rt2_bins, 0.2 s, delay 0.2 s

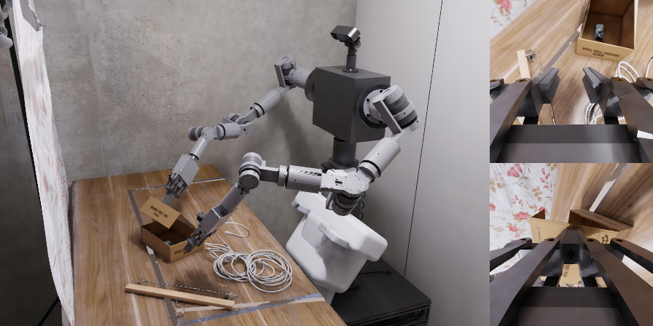R 751 45 135, 63 49 -60, -48 -37 -80, 0. L 724 367 120, 38 -47 -79, -80 -59 -3, 36. Camera 1024 1677 891, -32 -88 -34, -94 34 0

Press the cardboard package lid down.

0 128 128 119 129 126 126 255 128 168 120 135 137 150 104
